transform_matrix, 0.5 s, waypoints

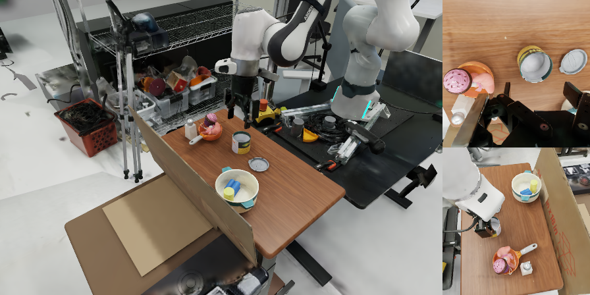R 515 -85 110, 14 10 -99, -6 99 9, 82. Camera 984 508 655, -42 -63 -66, -83 56 0
matrix: -0.989 -0.064 0.137 0.515 -0.051 0.994 0.096 -0.085 -0.142 0.088 -0.986 0.110; gripper: 0.082

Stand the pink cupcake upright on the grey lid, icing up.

matrix: -0.737 0.589 0.332 0.520 0.656 0.742 0.140 -0.235 -0.164 0.321 -0.933 0.103
